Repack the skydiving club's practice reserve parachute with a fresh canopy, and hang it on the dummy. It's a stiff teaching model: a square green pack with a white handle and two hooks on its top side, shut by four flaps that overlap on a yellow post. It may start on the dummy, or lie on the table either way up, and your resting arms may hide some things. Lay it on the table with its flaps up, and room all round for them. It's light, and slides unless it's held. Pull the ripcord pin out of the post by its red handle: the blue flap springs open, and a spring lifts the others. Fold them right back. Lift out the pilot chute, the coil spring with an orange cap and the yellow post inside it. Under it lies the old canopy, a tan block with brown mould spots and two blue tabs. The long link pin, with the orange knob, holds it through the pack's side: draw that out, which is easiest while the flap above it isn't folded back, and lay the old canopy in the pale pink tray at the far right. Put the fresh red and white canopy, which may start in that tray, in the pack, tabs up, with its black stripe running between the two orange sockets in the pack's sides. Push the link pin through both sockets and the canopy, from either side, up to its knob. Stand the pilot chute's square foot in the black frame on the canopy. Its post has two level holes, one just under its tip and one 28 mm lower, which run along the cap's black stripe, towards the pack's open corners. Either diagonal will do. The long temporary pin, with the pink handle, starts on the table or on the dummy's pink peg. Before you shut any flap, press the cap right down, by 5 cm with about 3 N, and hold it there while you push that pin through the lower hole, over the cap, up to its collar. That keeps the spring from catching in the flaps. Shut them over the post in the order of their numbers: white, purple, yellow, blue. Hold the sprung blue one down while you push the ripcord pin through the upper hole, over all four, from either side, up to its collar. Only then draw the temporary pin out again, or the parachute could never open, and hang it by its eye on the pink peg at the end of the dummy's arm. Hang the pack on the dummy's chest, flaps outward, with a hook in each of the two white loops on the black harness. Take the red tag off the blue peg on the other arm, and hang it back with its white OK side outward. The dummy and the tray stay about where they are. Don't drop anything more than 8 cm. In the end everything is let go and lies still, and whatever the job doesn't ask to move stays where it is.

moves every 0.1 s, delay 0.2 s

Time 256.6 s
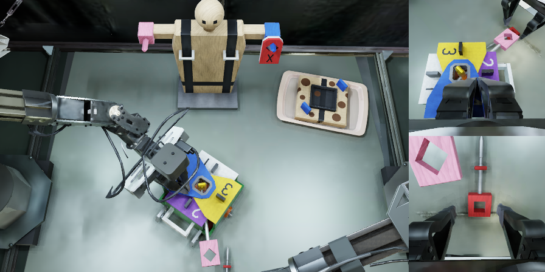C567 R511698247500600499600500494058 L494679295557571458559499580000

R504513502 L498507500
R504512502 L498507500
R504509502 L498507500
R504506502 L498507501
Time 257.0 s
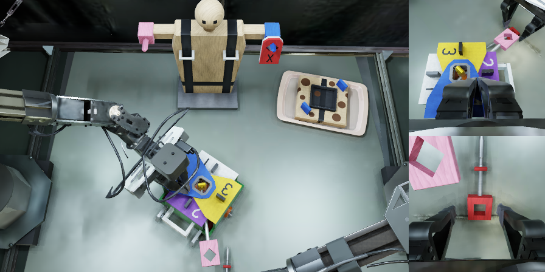C567 R511700247500600499600500494058 L494679295557571458559499580000

R503504503 L498507500
R504504502 L499506501
R503503502 L498507500
R503503502 L498507500
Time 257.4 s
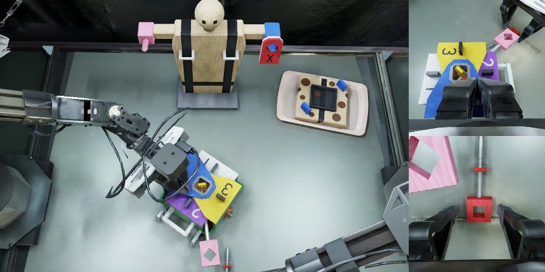C567 R512701247500600499600500494058 L494679295557571458559499580000

R502503501 L498507501
R502502502 L498507501
R502502501 L498507500
R502502501 L498507500
R502502501 L498507500
R502502501 L498507500
R502502501 L498507500
R501502502 L499506501
R501501501 L499506501
R501501501 L498507500
R502502501 L498507500
R501501501 L499506501
R502502502 L498507501
R502502502501501500460 L498507501
R502502501501501500460 L498507501
R500501502500501500460 L498507500
R500499503500502500465 L498507500
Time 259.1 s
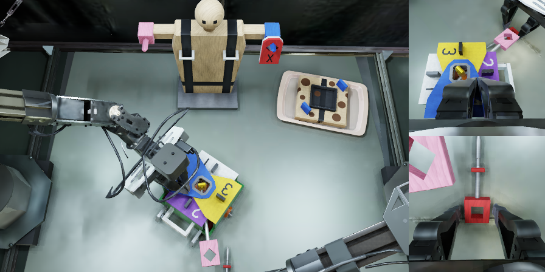C567 R513702247501600500600499495040 L494679295557571458559499580000

R500498503500501500465 L498507500
R500499502500501500465 L498507501
R500499502 L498507501
R500498502 L498507500
R500499502 L498507500
R500499502 L498507500
R500499502 L498507500
R500498502 L499506501
R499498502 L498507500
L498507500
L499506501
L498507500
L498507500
L498507501
R504486500 L498507500
R509474500 L498507500
R509458499 L498507501
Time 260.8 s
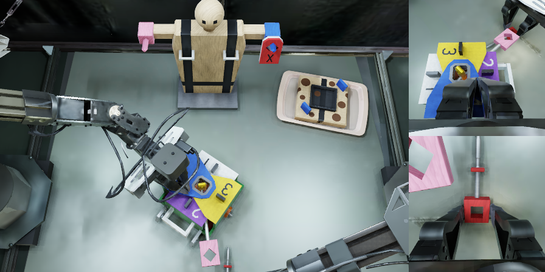C567 R513702247501600500600499494036 L494679295557571458559499580000

R508449499 L498507500
R505445500 L498507500
R500441499499497502490 L498507500
R483446508499490502490 L498507500
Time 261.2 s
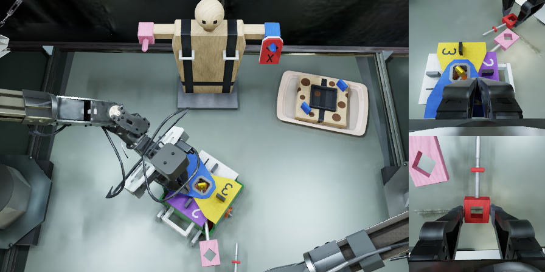C567 R517689249502600501600498493036 L494679295557571458559499580000

R471452517499484502490 L498507500
R466467527499485502490 L498507501
R468482533499488501490 L498507500
R477493526500491500490 L498507500
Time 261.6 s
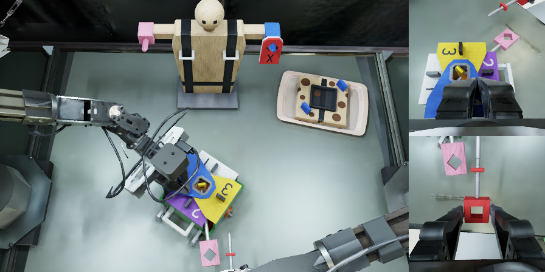C567 R513672252501600500600499507036 L494679295557571458559499580000

R486501522500495500490 L498507501
R492506519 L498507500
R494508518 L498507501
R497508513 L498507501
